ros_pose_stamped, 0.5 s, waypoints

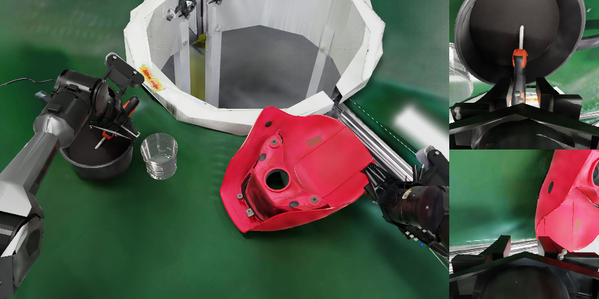R 414 -246 144, 46 11 -88, 56 74 39, 35. L 544 273 118, 47 6 -88, 42 86 28, 30. Camera -10 0 863, 57 4 -82, 13 -99 4
right_pose: {position: {x: 0.4140, y: -0.2456, z: 0.1444}, orientation: {x: 0.336, y: 0.910, z: 0.138, w: 0.202}}
right_gripper: {position: 0.0349}
left_pose: {position: {x: 0.5443, y: 0.2728, z: 0.1177}, orientation: {x: 0.246, y: 0.938, z: 0.090, w: 0.228}}
left_gripper: {position: 0.0304}

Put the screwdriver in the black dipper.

right_gripper: {position: 0.0359}
left_pose: {position: {x: 0.5358, y: 0.2703, z: 0.1667}, orientation: {x: 0.244, y: 0.929, z: 0.096, w: 0.263}}
left_gripper: {position: 0.0297}
